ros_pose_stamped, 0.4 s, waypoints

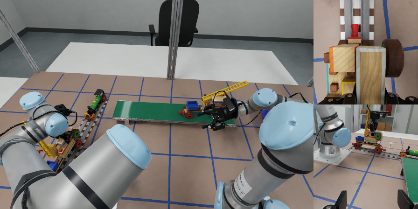R 404 -147 221, -21 93 -31, 97 25 8, 72. L 283 542 154, 2 1 -100, -13 -99 -1, 32. Camera -110 57 897, 67 3 -74, 6 -100 1
right_pose: {position: {x: 0.4036, y: -0.1469, z: 0.2215}, orientation: {x: -0.479, y: -0.653, z: -0.384, w: 0.445}}
right_gripper: {position: 0.0723}
left_pose: {position: {x: 0.2827, y: 0.5423, z: 0.1543}, orientation: {x: -0.998, y: 0.066, z: -0.008, w: 0.004}}
left_gripper: {position: 0.0320}

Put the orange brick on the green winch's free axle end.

right_pose: {position: {x: 0.4036, y: -0.1472, z: 0.2214}, orientation: {x: -0.478, y: -0.653, z: -0.384, w: 0.445}}
right_gripper: {position: 0.0721}
left_pose: {position: {x: 0.2827, y: 0.5426, z: 0.1497}, orientation: {x: -0.998, y: 0.066, z: -0.008, w: 0.004}}
left_gripper: {position: 0.0000}
